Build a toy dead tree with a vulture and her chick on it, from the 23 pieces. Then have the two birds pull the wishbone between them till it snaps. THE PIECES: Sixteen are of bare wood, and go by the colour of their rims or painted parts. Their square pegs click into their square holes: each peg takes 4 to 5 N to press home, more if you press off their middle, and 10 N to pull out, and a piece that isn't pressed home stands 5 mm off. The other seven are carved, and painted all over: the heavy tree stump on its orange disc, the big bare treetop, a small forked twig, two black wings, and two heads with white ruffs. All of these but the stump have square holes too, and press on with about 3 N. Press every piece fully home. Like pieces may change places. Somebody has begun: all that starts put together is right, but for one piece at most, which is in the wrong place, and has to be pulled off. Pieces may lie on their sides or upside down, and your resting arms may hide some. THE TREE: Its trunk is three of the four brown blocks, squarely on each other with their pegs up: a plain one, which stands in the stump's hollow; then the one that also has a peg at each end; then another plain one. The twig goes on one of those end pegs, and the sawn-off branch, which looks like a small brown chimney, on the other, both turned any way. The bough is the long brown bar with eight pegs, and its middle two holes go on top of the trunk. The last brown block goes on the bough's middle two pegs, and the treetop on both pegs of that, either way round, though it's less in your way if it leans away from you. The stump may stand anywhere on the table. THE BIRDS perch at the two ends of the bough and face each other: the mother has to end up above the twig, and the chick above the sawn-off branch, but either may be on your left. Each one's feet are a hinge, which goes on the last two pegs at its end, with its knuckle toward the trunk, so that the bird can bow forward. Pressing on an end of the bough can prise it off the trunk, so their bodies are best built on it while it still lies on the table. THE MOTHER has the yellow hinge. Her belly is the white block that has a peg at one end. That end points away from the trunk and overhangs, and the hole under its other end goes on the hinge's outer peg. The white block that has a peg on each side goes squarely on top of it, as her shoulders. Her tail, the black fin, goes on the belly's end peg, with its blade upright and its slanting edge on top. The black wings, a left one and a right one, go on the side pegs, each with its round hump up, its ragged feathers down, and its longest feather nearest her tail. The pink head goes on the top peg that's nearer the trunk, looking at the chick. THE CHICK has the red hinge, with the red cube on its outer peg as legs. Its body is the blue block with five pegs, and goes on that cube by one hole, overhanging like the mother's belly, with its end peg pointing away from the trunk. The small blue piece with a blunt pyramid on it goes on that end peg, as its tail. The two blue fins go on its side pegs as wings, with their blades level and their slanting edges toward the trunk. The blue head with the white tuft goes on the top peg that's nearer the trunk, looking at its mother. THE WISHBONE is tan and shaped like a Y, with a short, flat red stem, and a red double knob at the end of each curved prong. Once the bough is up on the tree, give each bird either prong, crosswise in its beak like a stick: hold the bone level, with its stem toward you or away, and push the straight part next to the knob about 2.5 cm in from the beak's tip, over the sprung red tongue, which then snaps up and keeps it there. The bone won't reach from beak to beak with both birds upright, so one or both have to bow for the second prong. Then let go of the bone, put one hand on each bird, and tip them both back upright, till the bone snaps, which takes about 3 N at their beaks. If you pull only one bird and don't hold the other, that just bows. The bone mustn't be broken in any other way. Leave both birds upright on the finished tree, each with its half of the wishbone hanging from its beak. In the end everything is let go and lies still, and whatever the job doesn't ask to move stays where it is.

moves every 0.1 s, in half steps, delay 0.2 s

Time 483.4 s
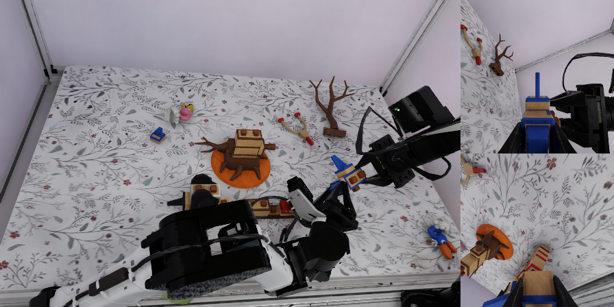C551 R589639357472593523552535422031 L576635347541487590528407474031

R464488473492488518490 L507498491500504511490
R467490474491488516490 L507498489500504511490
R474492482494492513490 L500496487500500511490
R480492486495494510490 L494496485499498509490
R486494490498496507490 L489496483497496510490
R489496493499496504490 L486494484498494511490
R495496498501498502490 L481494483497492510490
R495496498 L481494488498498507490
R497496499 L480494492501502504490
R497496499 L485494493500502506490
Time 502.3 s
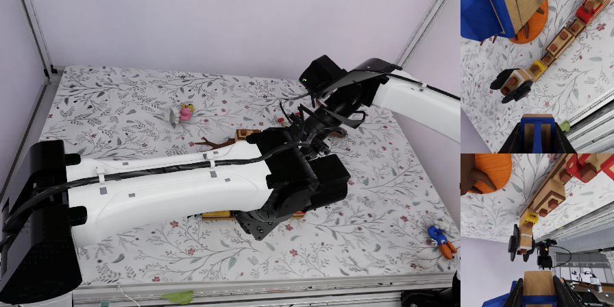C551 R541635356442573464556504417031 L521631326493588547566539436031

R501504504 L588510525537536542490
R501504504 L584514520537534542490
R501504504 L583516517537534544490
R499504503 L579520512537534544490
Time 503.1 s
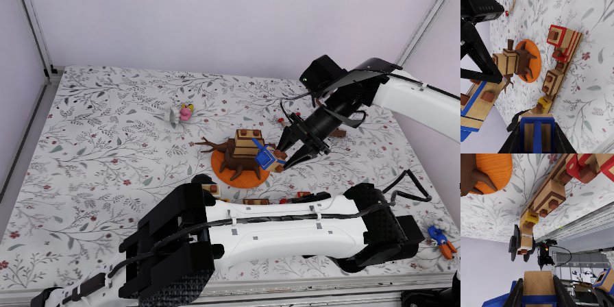C551 R541635357442573464556504417031 L548636329487568572525573436031

L557522498539532548490
L551518499539532548490
L549514501539530548490
L534508507538528550490
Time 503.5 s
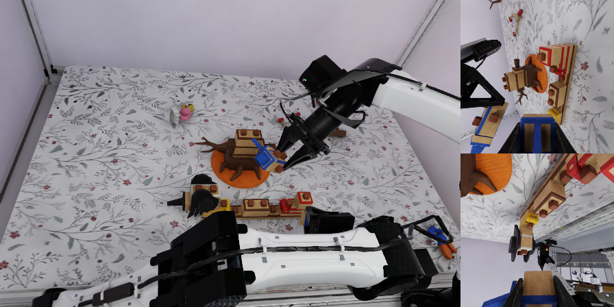C551 R541635357442573464556503417031 L557640328488555583501583445031

L529500515536526551490
L500484534529520551490
L479470553525514551490
L471470553520510544490
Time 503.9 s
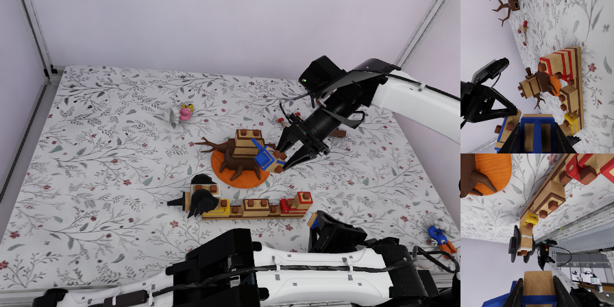C551 R541635357442573463556503417031 L561641328490542590475587457031

L457448558516506532490
L456432554515504522490
L457434546513502519490
L473446536511502513490
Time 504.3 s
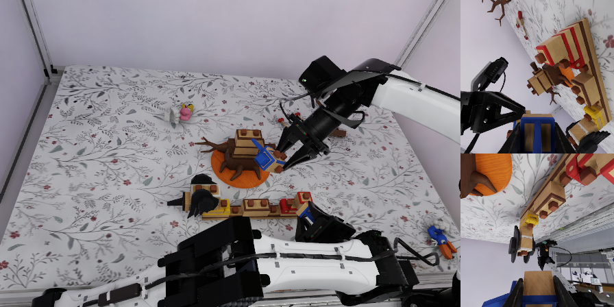C551 R541635357442573464556503417031 L554642334485535592453579462031

L476466528511502513490
L479480523509502514490
L478480521509502514490
L483474519510502509490
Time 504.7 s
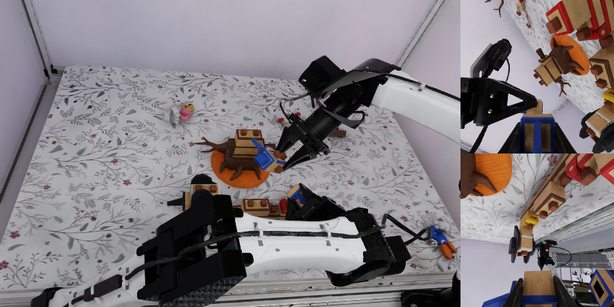C551 R541635357442573464556503417031 L548635339483533593447576463031

L487472517510500505490
L490474519511500502490
L492478518511500500490
L492482518511500500490
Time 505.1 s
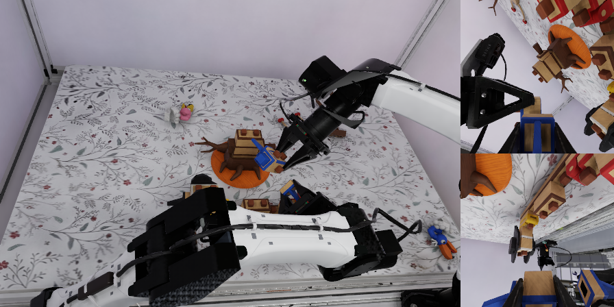C551 R541635357442573464556503417031 L545635341481533593442573463031

L494480519510500498490
L497480516510500498490
L498482513510500498490
L498482511510500498490
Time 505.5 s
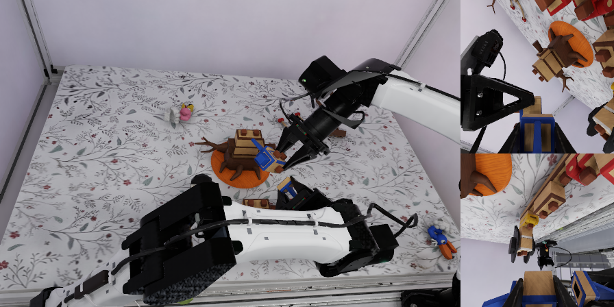C551 R541635357442573464556503417031 L544634343481532593441572463031

L498484511510500498490
L498482511510500498490
L500482511509498497490
L499482509509498497490
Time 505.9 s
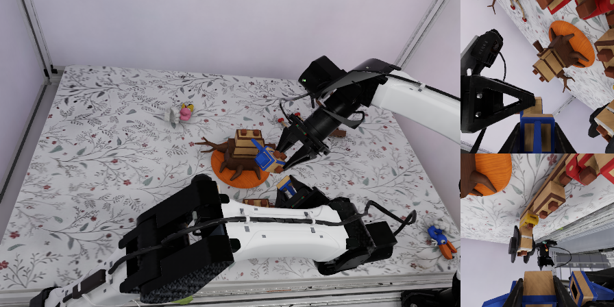C551 R541635357442573464556503417031 L544634343482532593441572463031

L498482507510498498490
L500482506510498498490
L500484506510498498490
L500488506508500497490
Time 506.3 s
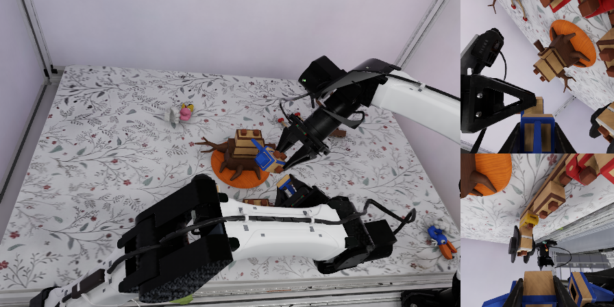C551 R541635357442573464556503417031 L544634344482532593441572464031

L501492504
L501496502
hold
hold
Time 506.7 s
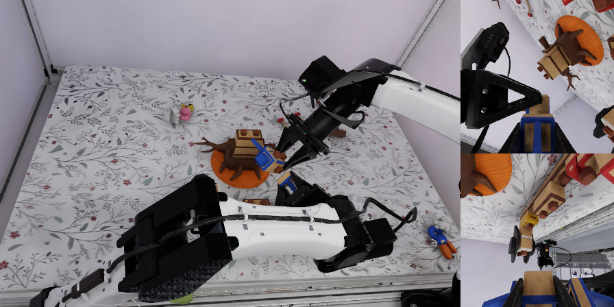C551 R541635357442573464556503417031 L544632345482528594442574466031

L499504498
L499504498
hold
hold
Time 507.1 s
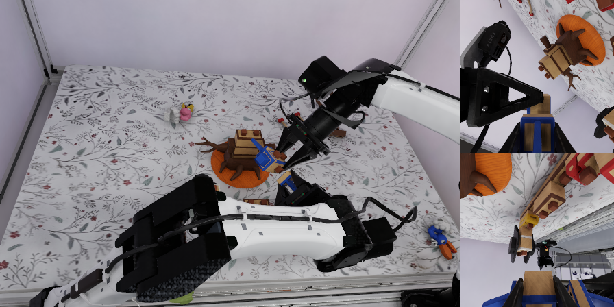C551 R541635357442573464556503417031 L544632345482528594442575467031

hold
L499500503
L496500506
L493498511499498498490
L492498514
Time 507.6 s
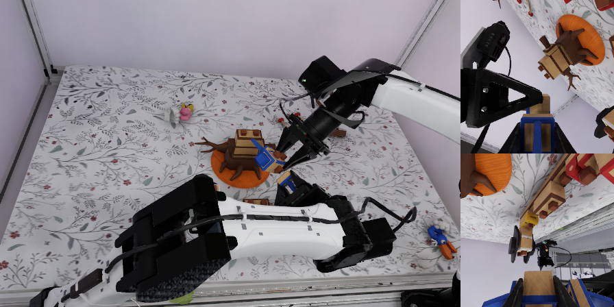C551 R541635357442573464556503417031 L543632345482528594442574467031

L496500512
L497500510
L499502504
hold
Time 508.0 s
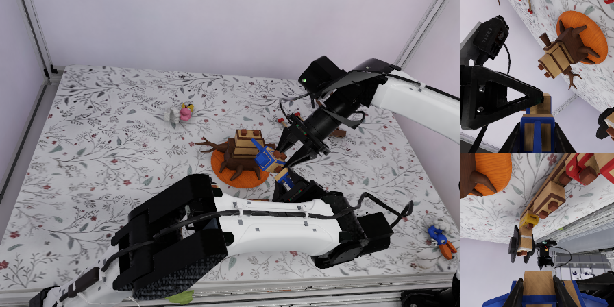C551 R541635357442573464556503417031 L542631346481528594442575467031

L499502503
L499502504
L499502503
L499502503
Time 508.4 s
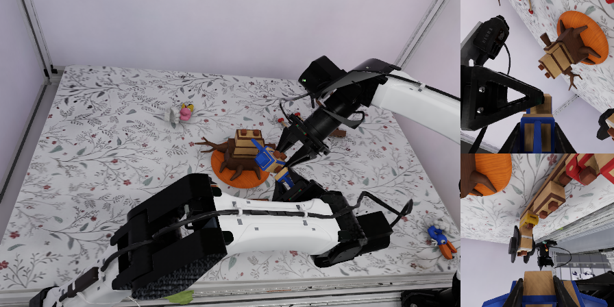C551 R541635357442573464556503417031 L542631346481528594442575467031

hold
hold
L498502501
L498502501
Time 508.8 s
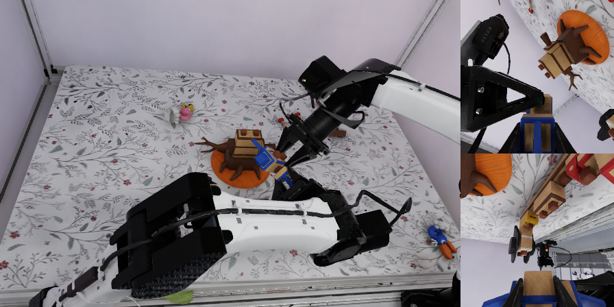C551 R541635357442573464556503417031 L542631347481528594443575467031

hold
L501500502
hold
L499500503
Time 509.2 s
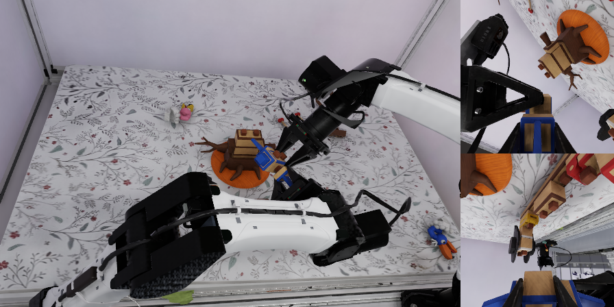C551 R541635357442573464556503417031 L542631347481528594442575467031

L499500504
L498500505
L499500504
hold
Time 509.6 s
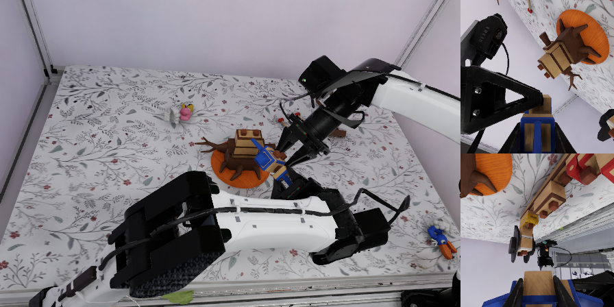C551 R541635357442573464556503417031 L542632347481528594442574466031

hold
hold
hold
R504500492497498497490 L491498512502498499490
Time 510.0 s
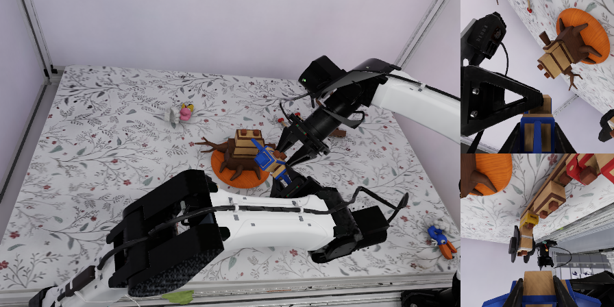C551 R541635357442573464556503417031 L541632348481528594442574466031

R506502483494496496490 L481494524503496501490
R513502465486494492490 L468488535506492504490
R521506447479492489490 L457486546507488508490
R529510434473490484490 L446486550515488512490
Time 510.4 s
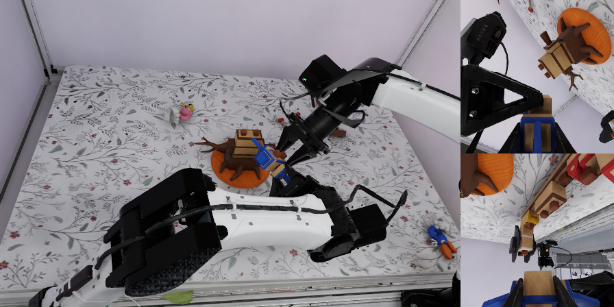C551 R541635357442573464556504417031 L541631348482528594443575466031

R535510421467488480490 L438482552522488513490
R535510421467488480490 L446482550519482512490
R537508420468488482490 L458480547516472513490
R541508421468486482490 L457478550506470515490
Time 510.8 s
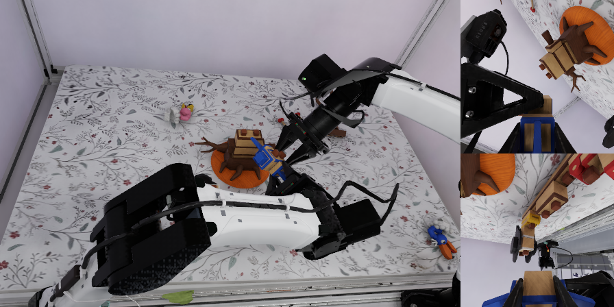C551 R540635357442573465555504417031 L540631350484527595443576469031

R541512419468486482490 L452478549497472516490
R535510415465488481490 L440478545501484515490
R533512416467488480490 L437480544506492511490
R534514417469488479490 L444484544512490510490
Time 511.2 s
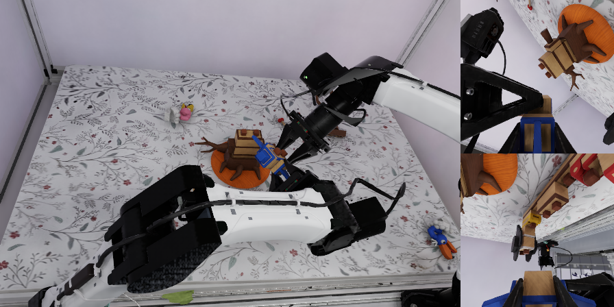C551 R541634358441573465556505417031 L541631350480529593443574465031

R536514419469488479490 L450486544516484509490
R536516442477490483490 L473492531512484509490
R530514459483492487490 L484498521508488505490
R526514471488494490490 L495500515508490504490
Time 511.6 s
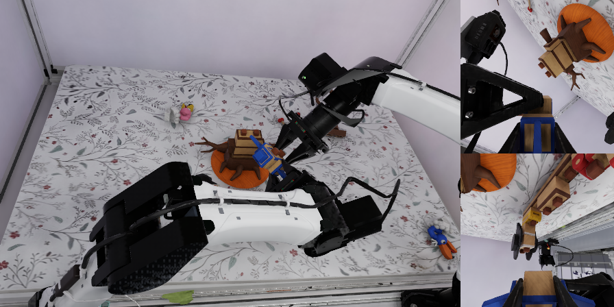C551 R540634357441572465555505417031 L539630350483530594442574466031

R521514477490496491490 L498502507508492504490
R518512485493496492490 L504504501508494504490
R517512487495496493490 L507506495508496504490
R512510493498498494490 L510508492508498504490
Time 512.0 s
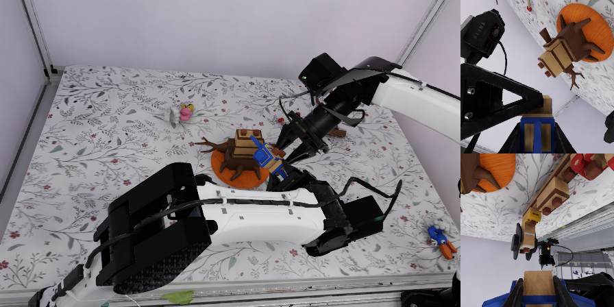C551 R540634357441572464555504417031 L539630350482530594442574465031

R508510497499498498490 L512508491508498504490
R505510502502498499490 L515510488508498504490
R506508504 L514510491508498504490
R506508504 L512510493503498501490
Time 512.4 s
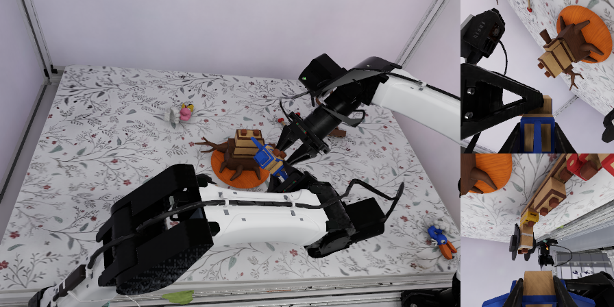C551 R540634357442572463556503417031 L540630349482530594443574465031

R505508502 L509508497497500499490
R505508502 L508508497500500500490
R505508502 L506508500503500501490
R505508502 L508508499
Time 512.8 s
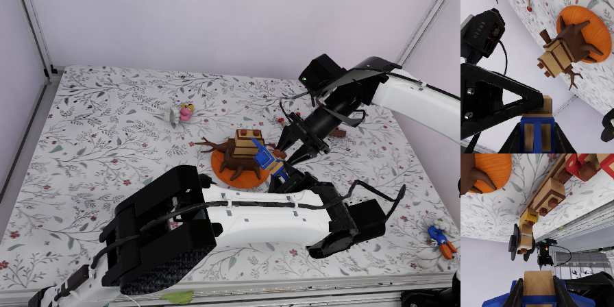C551 R540634356442573463556503417031 L540630349481530594443574465031

R505508502 L508508497
R505508502 L508508497
R505508502 L508508497
R505508502 L508508497
R503508503 L508508497
R503508503 L506508500
R503506501 L504508499
R501504502 L504506499
hold
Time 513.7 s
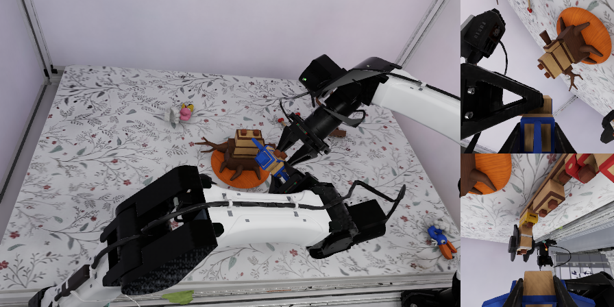C551 R541635356442573463556503417031 L541631349482530594443575465031

hold
hold
hold
hold
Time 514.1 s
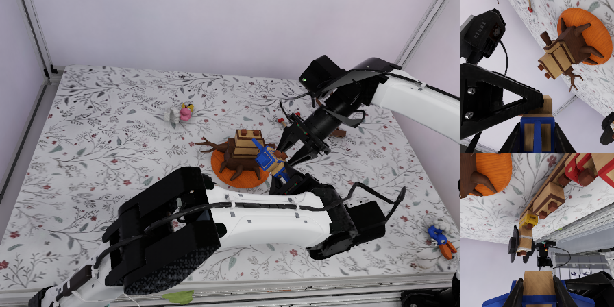C551 R541635357443573463557503418031 L541631349481529594443575466031

hold
hold
L500498500498500501524
L500498500499500498524
L500498500499500498519
